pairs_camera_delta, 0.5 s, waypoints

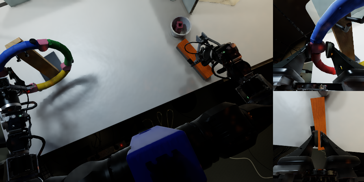R 279 -158 839, -15 -17 97, 85 -52 4, 6. L -471 -66 659, -46 -84 29, 80 -24 56, 41. Camera 919, 0 -16 -99

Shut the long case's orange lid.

R: position x=+1 y=+1 z=+0 rotation rx=-0.1 ry=+0.2 rz=+0.1 grip=-1 | L: position x=-4 y=-16 z=+1 rotation rx=+0.7 ry=+0.7 rz=+0.1 grip=-41
